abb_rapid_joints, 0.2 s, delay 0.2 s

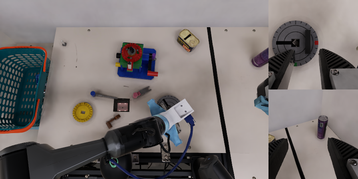R joints -57 38 -39 47 41 -51, 235 -420 288, 84 -39 -38, -42 -91 0, 68. L joints -71 108 -78 10 37 -19, 181 -156 87, 25 -42 -87, -85 -52 1, 40. Camera 109 -27 685, 29 1 -96, 1 -100 -1
T_ROB_R: MoveAbsJ [-56.7,37.8,-39.3,46.6,41.4,-50.8], vmax, fine, tool0;
T_ROB_R: g_MoveTo 68.2;
T_ROB_L: MoveAbsJ [-71.2,107.7,-77.9,9.6,36.6,-18.9], vmax, fine, tool0;
T_ROB_L: g_MoveTo 39.8;

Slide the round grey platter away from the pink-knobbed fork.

T_ROB_R: g_MoveTo 69.2;
T_ROB_L: MoveAbsJ [-71.2,108.2,-78.4,10.3,36.1,-19.4], vmax, fine, tool0;
T_ROB_L: g_MoveTo 40.7;
